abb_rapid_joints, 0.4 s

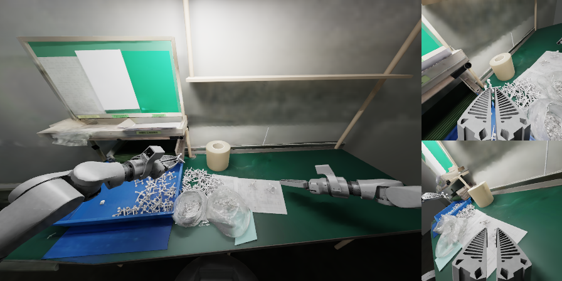R joints 53 -81 -162 -73 100 15 59, 484 -377 101, 51 72 -48, 56 -70 -45, 26. L joints 82 55 -27 -148 -31 47 -18, 515 206 244, 78 -39 -49, -60 -69 -40, 8. Base. Camera 53 25 653, 85 0 -53, -1 -100 -1
T_ROB_R: MoveAbsJ [53.4,-81.0,-161.9,-73.5,100.0,15.5,59.2], vmax, fine, tool0;
T_ROB_R: g_MoveTo 25.8;
T_ROB_L: MoveAbsJ [81.7,55.0,-26.8,-147.5,-31.5,46.8,-17.8], vmax, fine, tool0;
T_ROB_L: g_MoveTo 7.9;
Set_base [0.0,0.0,0.0];

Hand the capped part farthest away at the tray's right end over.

T_ROB_R: g_MoveTo 26.3;
T_ROB_L: MoveAbsJ [70.2,57.8,-20.0,-142.1,-23.6,31.2,-34.5], vmax, fine, tool0;
T_ROB_L: g_MoveTo 2.9;
